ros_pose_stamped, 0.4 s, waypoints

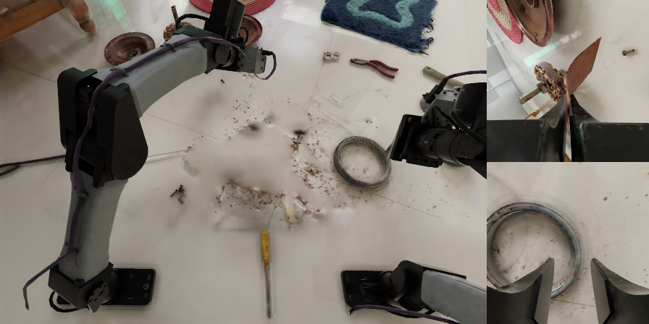R 301 -373 70, 57 -12 -81, -20 -98 0, 41. L 604 93 106, 75 -5 -66, -65 12 -75, 3. Camera 54 8 551, 41 1 -91, 1 -100 0
right_pose: {position: {x: 0.3006, y: -0.3726, z: 0.0701}, orientation: {x: 0.947, y: -0.097, z: 0.306, w: 0.032}}
right_gripper: {position: 0.0413}
left_pose: {position: {x: 0.6039, y: 0.0926, z: 0.1057}, orientation: {x: -0.597, y: 0.687, z: -0.292, w: 0.292}}
left_gripper: {position: 0.0027}

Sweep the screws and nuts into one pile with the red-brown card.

right_pose: {position: {x: 0.3004, y: -0.3726, z: 0.0699}, orientation: {x: 0.947, y: -0.097, z: 0.306, w: 0.032}}
right_gripper: {position: 0.0404}
left_pose: {position: {x: 0.6167, y: 0.0851, z: 0.0878}, orientation: {x: -0.571, y: 0.707, z: -0.299, w: 0.292}}
left_gripper: {position: 0.0000}
